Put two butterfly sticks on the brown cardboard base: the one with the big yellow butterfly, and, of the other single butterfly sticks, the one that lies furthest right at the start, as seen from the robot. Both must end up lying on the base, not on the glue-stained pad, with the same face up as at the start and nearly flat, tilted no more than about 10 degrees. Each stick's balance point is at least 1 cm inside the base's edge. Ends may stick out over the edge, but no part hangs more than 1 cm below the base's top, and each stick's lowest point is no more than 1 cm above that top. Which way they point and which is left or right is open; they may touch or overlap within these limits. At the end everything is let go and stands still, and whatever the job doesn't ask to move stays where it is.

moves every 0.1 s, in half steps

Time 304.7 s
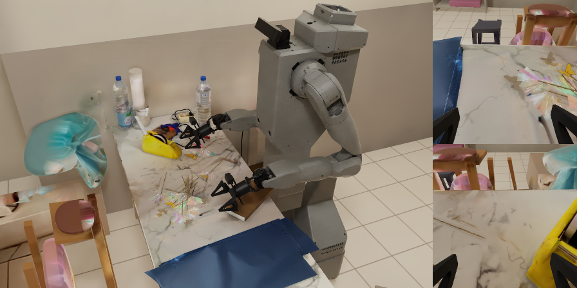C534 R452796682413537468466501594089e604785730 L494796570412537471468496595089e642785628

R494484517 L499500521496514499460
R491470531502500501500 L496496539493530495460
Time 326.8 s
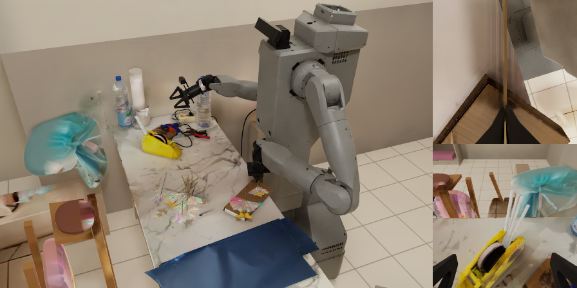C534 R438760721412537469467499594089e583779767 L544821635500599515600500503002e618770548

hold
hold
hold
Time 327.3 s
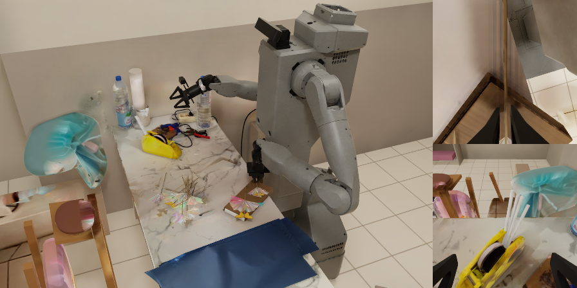C534 R438760721412537469467499594089e583779767 L543820634499599514600501503019e618770548

L500482500501500498522
L504464501501500498505e510508512
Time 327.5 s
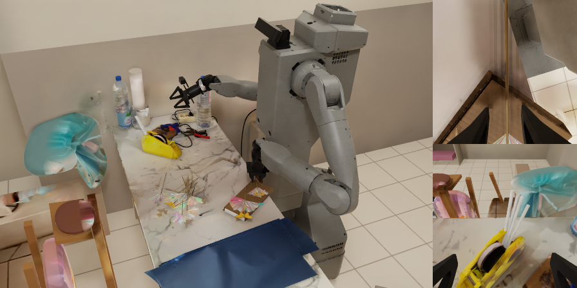C534 R438760721412537469467499594089e583779767 L543820634500599514600500502031e617770548

L507432486e513496498
L511416476
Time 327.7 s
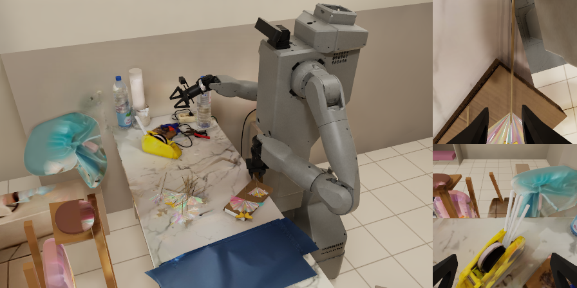C534 R438760721412537469467499594089e583779767 L543811632499599514600500503032e619769547

L532428459
L526446424
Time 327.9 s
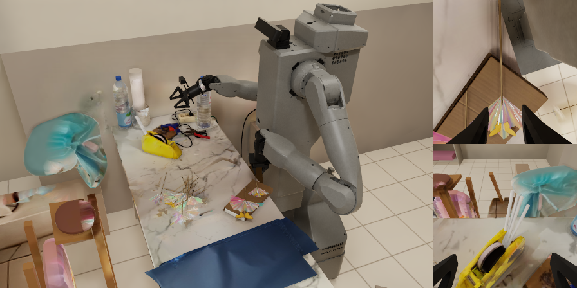C534 R438760721412537469467499594089e583779767 L545803628499599516600501503032e620765543

L526470422
L538488443
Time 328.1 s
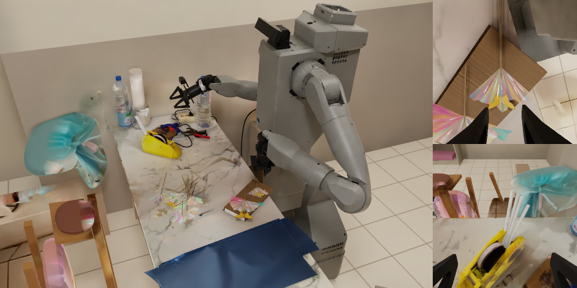C534 R438760721412537469467499594089e583779767 L546801621498599514600501503032e624759538

L525496473e533472486
L514500492e516496502
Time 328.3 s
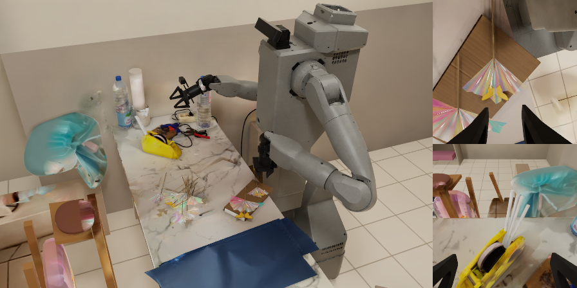C534 R438760721412537469467499594089e583779767 L549800617499599513600500503032e627755536

L507502505
L504500506
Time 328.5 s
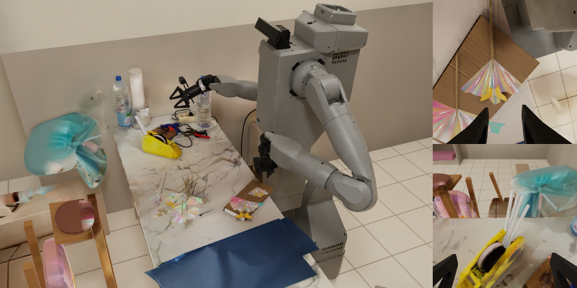C534 R438760721412537469467499594089e583779767 L549801617500599514600500503032e628755536

L501500504
L501500503
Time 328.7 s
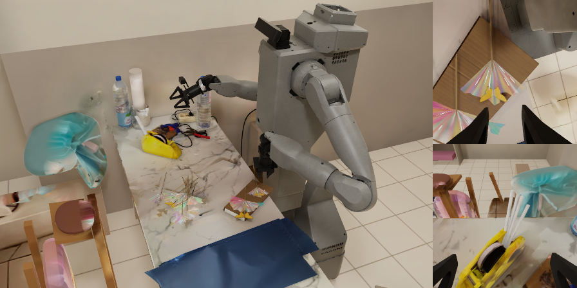C534 R438760721412537469467499594089e583779767 L549801618500599514600500503032e628756536

hold
hold
